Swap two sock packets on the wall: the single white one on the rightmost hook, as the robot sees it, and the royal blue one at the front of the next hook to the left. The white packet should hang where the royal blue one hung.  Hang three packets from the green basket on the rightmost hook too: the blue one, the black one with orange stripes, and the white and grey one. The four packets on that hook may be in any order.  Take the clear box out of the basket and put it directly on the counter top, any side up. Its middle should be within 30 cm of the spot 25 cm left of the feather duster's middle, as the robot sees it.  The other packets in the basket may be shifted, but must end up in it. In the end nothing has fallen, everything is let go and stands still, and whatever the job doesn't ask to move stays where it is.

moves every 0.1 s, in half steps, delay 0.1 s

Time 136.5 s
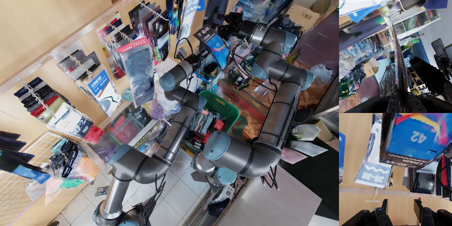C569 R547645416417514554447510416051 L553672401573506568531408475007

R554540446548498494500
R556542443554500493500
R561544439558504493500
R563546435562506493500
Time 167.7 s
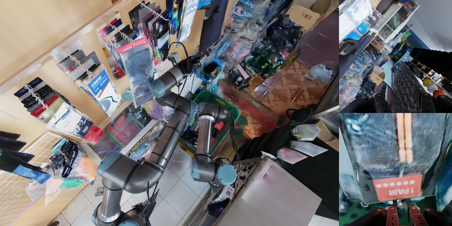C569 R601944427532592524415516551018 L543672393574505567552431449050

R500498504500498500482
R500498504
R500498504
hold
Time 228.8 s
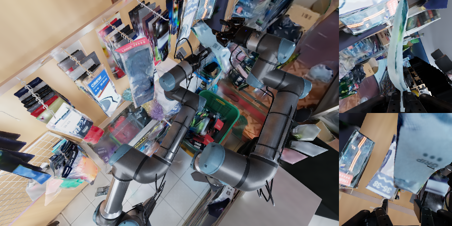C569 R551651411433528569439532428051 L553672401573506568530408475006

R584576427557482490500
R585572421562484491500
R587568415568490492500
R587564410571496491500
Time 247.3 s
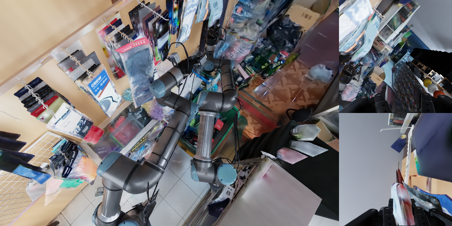C569 R571705489496402517430515570032 L543673393573505568552431449050

hold
hold
R498532499
R498594492
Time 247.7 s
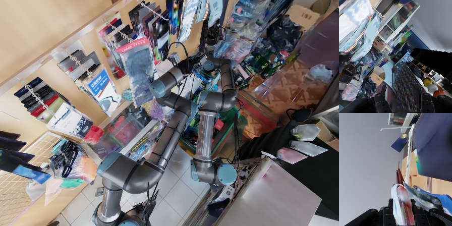C569 R571704489496401516430515570032 L543673393573505568552431449050

R497624489
R496618491
R497588493
R498554496
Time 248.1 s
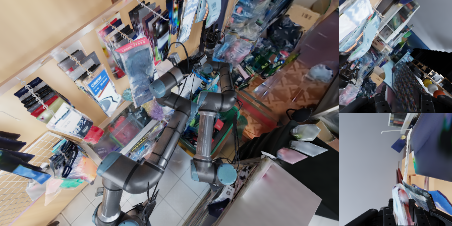C569 R571714488496401516430515570032 L543673393573505568552431449050

R498532499
R498520499
R500516500
R500512500
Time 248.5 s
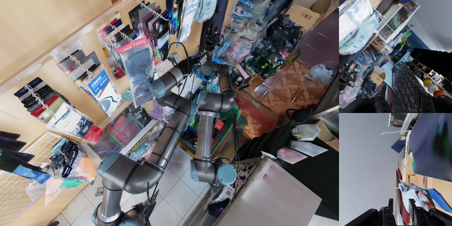C569 R571718487496401516430515570032 L543673393573505568552431449050

R499508502
hold
hold
hold
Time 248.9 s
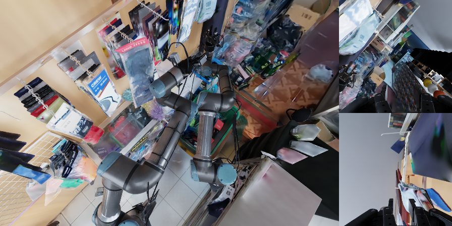C569 R571720487496401517430515570032 L543673393573505568552431449050

R498496499
R500496500
R500496500
R500496500
R500496500
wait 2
R507490492500500500540
R515484486500500500540
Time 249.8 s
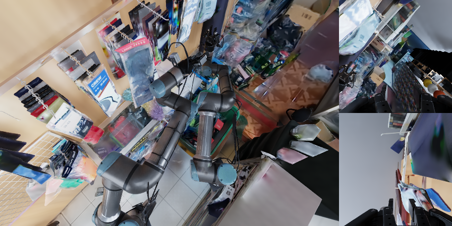C569 R571720488496402517430515570032 L543673393573505568552431449050

R522478478500500500540
R529474475501500498540
R531472472501500498540
R531472472501500498528
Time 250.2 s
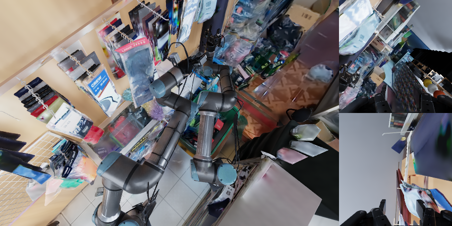C569 R573717486496402517430515570066 L543673393573505568552431449050

R531472472500500500515
R525476478500500500515
R519484484500500500505
R512490491
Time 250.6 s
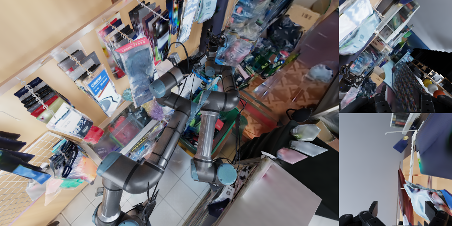C569 R576715483495401517430515570086 L543673393573505568552431449050

R508494495
R505498496
R502498497
hold
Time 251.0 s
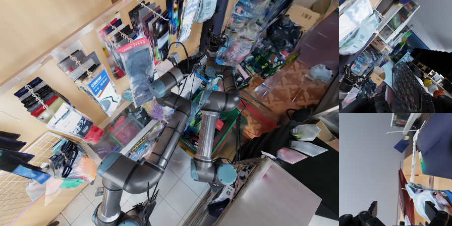C569 R577713482495401517430515570087 L543673393573505568552431449050

hold
hold
hold
hold
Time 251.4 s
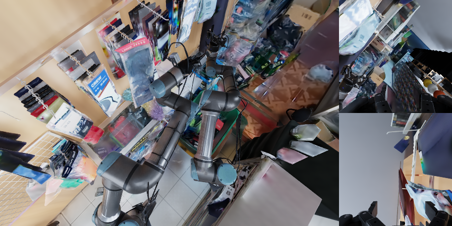C569 R577713482495401517430515570087 L543673393573505568552431449050

hold
hold
hold
hold
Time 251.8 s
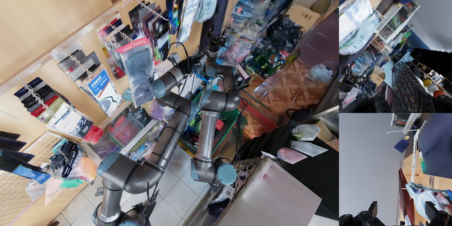C569 R577713481495401517430515570087 L543673393573505568552431449050

hold
hold
hold
hold
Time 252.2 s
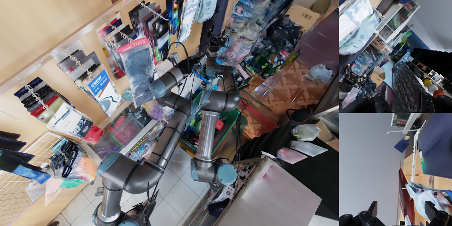C569 R577713481495401516430515570087 L543673393573505568552431449050

hold
hold
hold
hold
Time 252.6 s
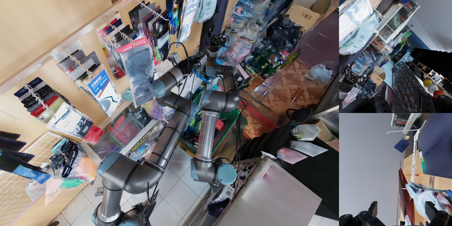C569 R577713481495401516430515570087 L543673393573505568552431449050

done
